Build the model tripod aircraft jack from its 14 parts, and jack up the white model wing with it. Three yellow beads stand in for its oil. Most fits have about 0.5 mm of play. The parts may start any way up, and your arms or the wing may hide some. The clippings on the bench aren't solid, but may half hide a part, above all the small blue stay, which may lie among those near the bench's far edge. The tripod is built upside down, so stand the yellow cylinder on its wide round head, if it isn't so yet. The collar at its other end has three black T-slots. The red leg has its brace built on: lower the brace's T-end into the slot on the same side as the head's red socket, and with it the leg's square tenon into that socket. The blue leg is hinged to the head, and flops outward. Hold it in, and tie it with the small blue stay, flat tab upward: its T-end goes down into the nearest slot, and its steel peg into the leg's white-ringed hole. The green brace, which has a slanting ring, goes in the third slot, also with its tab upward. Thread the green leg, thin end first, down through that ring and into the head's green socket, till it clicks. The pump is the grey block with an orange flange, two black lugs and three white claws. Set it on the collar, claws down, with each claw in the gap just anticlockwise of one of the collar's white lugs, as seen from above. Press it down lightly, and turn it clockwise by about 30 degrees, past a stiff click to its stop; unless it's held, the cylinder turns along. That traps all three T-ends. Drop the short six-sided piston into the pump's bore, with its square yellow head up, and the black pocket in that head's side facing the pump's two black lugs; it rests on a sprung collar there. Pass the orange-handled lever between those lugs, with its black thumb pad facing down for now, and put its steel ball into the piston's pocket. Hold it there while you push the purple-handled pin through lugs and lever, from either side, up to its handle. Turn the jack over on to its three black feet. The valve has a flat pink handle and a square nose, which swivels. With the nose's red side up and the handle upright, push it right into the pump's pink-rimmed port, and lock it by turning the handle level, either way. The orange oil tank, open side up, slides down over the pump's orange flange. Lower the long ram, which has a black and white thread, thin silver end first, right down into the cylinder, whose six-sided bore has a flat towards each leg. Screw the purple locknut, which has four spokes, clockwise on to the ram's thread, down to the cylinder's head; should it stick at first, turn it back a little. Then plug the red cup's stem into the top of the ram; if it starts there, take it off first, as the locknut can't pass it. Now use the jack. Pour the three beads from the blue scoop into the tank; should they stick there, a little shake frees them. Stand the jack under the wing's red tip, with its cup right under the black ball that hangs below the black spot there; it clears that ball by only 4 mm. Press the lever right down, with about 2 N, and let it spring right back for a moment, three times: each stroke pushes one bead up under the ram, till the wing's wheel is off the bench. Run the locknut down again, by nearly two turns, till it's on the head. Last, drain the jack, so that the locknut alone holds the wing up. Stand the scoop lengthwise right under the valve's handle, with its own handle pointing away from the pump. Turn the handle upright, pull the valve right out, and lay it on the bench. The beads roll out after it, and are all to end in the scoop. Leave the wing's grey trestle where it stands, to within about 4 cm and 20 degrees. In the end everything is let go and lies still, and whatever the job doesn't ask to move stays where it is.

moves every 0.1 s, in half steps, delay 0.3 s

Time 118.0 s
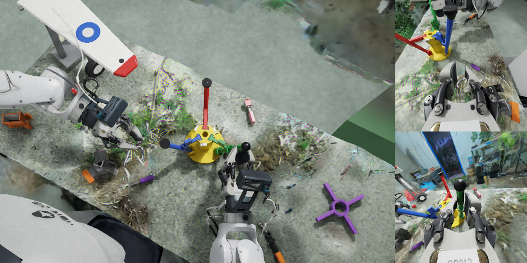C569 R526706320505496600593536496015e541677186 L467716322584533457454500411016e350654328

R498506501
R500506503
R498508501
R498508501
R498508501
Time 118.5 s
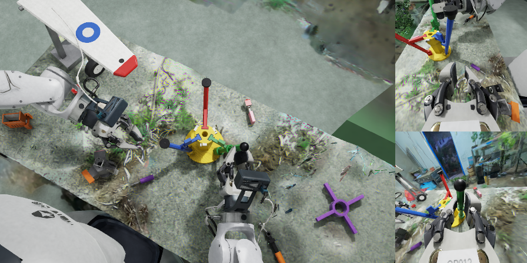C569 R525708320505496600593536496015e539679186 L467716322584533457454500411016e350654328

R500508500
R499508498
R499508498
R499508498
R499508498
R499508498
R499508498498498501514
R499508498498498501512
R500506500497500500510
hold
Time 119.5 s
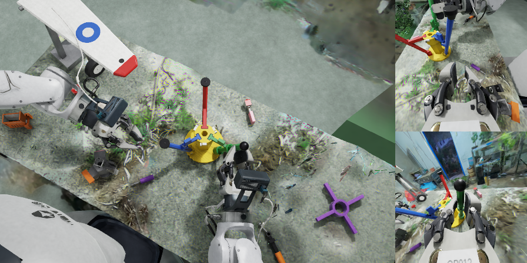C569 R525708321505495600593536497015e539680186 L467716322584533457454500411016e350654328

hold
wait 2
R500498486
R499500471
R498504467
R499504481
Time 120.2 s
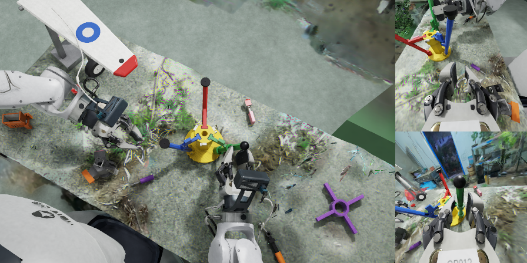C569 R525709320505497600593536497025e539679186 L467716322584533457454500411016e350654328

R498502487
R500500486
R500500483
R500500486
R499502488
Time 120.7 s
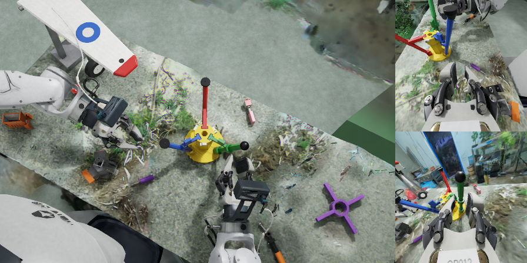C569 R524709315505497600593536497025e540676183 L467716322584533457454500411016e350654328

R499502488
R499502488
R500500490
R501500494
hold
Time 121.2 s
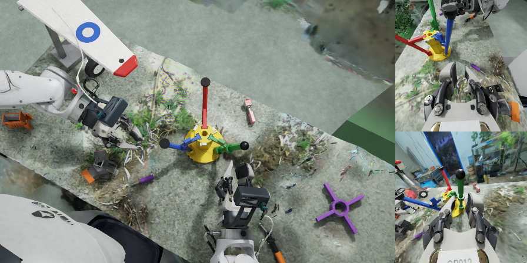C569 R524709311505497600593536497025e541673181 L467716322584533457454500411016e350654328

hold
hold
R485496493496494491506 L486492498507498507526
R472490485492490481506 L470482496515494514526
R452488488486482466500 L457476488522490528516
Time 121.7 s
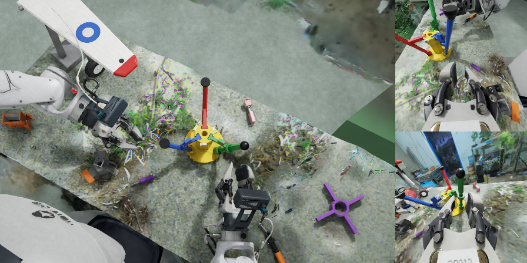C569 R524709310505497600593536497025e542672181 L467716322584533457454500411016e349653328

R437488494480474455500 L453478479528486539500
R434486500479472453500 L458478468526488543500
R435486505479474453500 L460482465521490544500
R433490509481474452500 L464488469518492546500
R433490513482472454500 L465494471516492550500
